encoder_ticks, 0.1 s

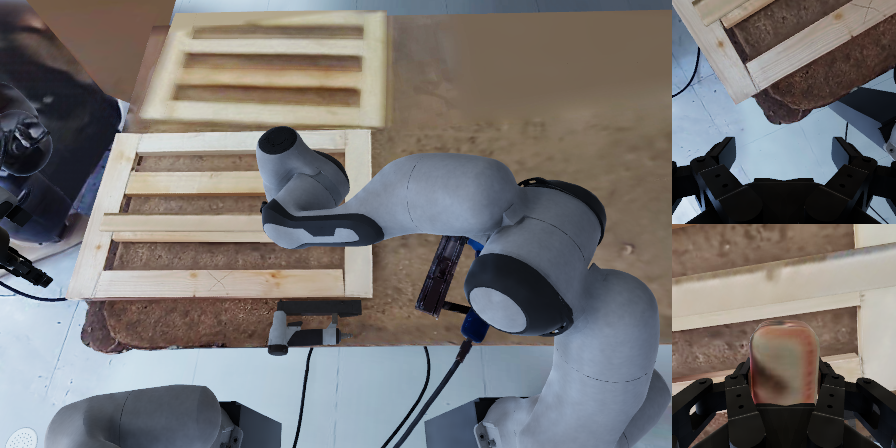R joints 32 28 18 -102 -10 129 19, 440 141 152, 0 2 -100, -17 -99 -2, 49. L joints 7 -37 33 -144 20 110 12, 273 619 317, 0 0 -100, -50 -86 0, 85. Camera -43 25 1069, 47 1 -88, -1 -100 -2
2416,2370,2248,892,1939,3518,2259,49,2122,1630,2424,413,2280,3305,2183,85

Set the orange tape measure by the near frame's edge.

2506,2443,2251,992,1908,3476,2352,9,2123,1630,2424,413,2280,3305,2183,85
